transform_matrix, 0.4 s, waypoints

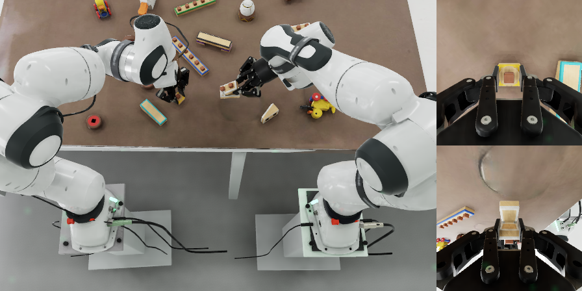R 342 -74 93, -4 65 -76, -100 -8 -2, 32. L 337 119 31, -11 -14 -98, -78 63 0, 30. Camera -275 -21 1153, 36 0 -93, 1 -100 0
right matrix: 0.068 -0.997 -0.036 0.342 -0.754 -0.075 0.652 -0.074 -0.653 -0.017 -0.757 0.093; gripper: 0.032
left matrix: -0.622 -0.775 -0.111 0.337 -0.762 0.632 -0.142 0.119 0.180 -0.003 -0.984 0.031; gripper: 0.030

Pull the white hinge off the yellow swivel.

right matrix: 0.069 -0.997 -0.036 0.342 -0.754 -0.075 0.652 -0.074 -0.653 -0.018 -0.757 0.093; gripper: 0.000
left matrix: -0.640 -0.761 -0.106 0.340 -0.747 0.649 -0.148 0.116 0.181 -0.015 -0.983 0.016; gripper: 0.000
